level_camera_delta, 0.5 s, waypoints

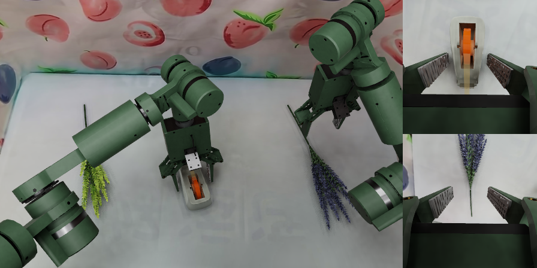R 277 800 429, 6 100 -6, -97 4 -26, 70. L -18 893 330, 7 97 -25, -96 0 -29, 74. Camera 921, 0 89 46, 100 0 0

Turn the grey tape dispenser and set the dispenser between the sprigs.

R500500500500500500502 L500455500507500502511
